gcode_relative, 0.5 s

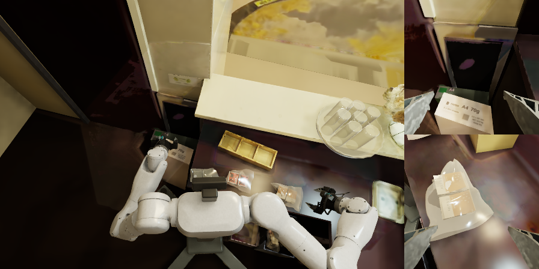R 102 -544 106, 44 36 -82, 71 -69 8, 82. L 450 201 134, 78 -10 -61, -14 -99 -2, 83. Camera -126 34 1279, 46 -2 -89, -4 -100 0

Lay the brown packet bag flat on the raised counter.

T1 G91 G1 X-52.2 Y5.5 Z-37.2 A1.2 B4.6 C6.1 S82.1
